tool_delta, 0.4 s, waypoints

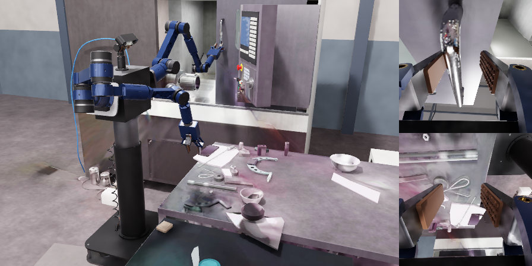R -26 665 1568, 14 91 39, -94 0 34, 47. L 155 291 2810, 34 -42 84, -93 0 38, 42. Camera 866, 0 34 94, 100 0 0

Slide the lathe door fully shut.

R500500500500500500501 L497600496491499505499
